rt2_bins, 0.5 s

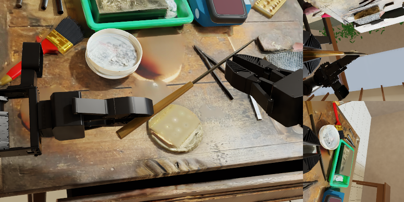R 651 -94 192, 57 73 -38, 77 -63 -4, 14. L 544 30 149, 35 -93 13, -29 2 96, 14. Camera 129 51 730, 60 -4 -80, 21 -96 20

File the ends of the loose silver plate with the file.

0 128 128 128 128 128 128 233 108 144 122 130 128 126 255
